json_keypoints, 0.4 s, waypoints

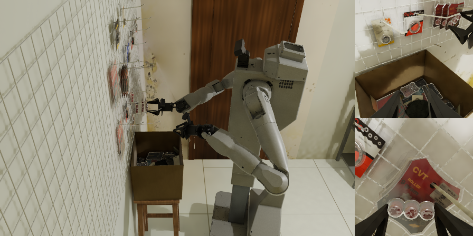R 662 43 1223, 96 29 5, 19 -75 63, 54. L 426 275 1247, 92 -29 -28, -30 -95 -1, 32. Base. Camera 104 1746 2355, 17 -81 -56, -98 -21 0
{"right": {"points": [547.0, 8.4, 1216.1, 654.7, 70.5, 1199.1, 668.8, 15.0, 1246.0]}, "left": {"points": [316.2, 309.9, 1280.1, 418.3, 250.4, 1246.7, 434.1, 300.2, 1247.1]}, "base": [0.0, 0.0, 0.000]}

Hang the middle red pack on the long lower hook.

{"right": {"points": [547.1, 8.3, 1216.5, 653.2, 77.2, 1193.8, 670.6, 8.2, 1252.0]}, "left": {"points": [316.3, 310.0, 1280.3, 418.4, 250.7, 1246.7, 434.1, 300.3, 1247.1]}, "base": [0.0, 0.0, 0.001]}
